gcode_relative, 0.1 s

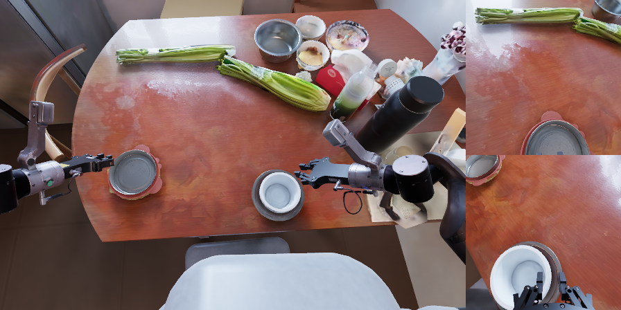R 329 -178 130, 36 63 -68, 74 -64 -21, 21. L 409 346 136, 51 -40 -76, -33 -91 25, 21. Camera 117 26 822, 37 -3 -93, -9 -100 0

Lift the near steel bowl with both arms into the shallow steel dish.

T1 G91 G1 X-0.4 Y-0.7 Z-1.0 A1.2 B1.0 C-1.0 S21.8
T2 G91 G1 X0.0 Y0.0 Z0.0 A0.0 B0.0 C0.0 S21.6
